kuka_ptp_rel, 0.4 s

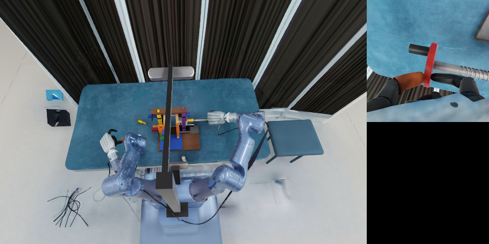R joints 69 -64 -39 -57 -110 82 -9, 447 -254 173, 49 -17 -85, -4 98 -21, 9, tips 4 104 103, -8 115 130, -13 79 74, -29 85 66, -47 88 59. L joints -83 -118 53 -118 -46 114 -90, 352 346 189, 69 -53 -50, 70 68 24, 52, tips 0 95 122, 14 141 136, 23 76 91, 36 82 75, 55 87 71. Camera -157 -29 1265, 47 -2 -88, -5 -100 -1

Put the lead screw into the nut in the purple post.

R: PTP_REL {A1 1.48, A2 0.37, A3 0.19, A4 -2.55, A5 0.43, A6 -1.59, A7 -0.98}
R: GRIP(0.0)
L: GRIP(56.8)
